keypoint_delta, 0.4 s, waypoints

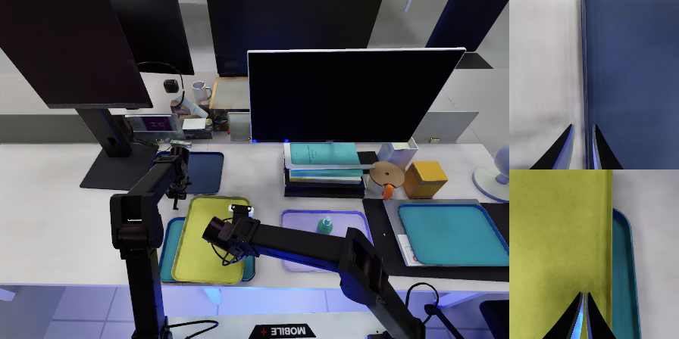R -69 768 331, -9 88 46, 99 12 -5, 4. L -300 800 533, -25 94 25, 4 -24 97, 18. Camera 826, -2 78 62, 100 2 0

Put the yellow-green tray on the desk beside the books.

R491459463458492494478489521 L497457458523499516503501511
